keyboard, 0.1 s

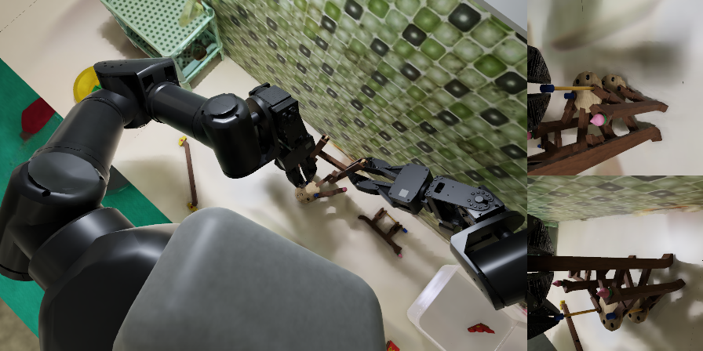R 205 632 112, -58 71 39, -56 0 -83, 16. L 102 665 90, 33 86 -38, 76 0 65, 8. Camera 851, 0 99 15, 100 0 0

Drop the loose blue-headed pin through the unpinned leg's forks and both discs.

R> x16 L> f6 x8
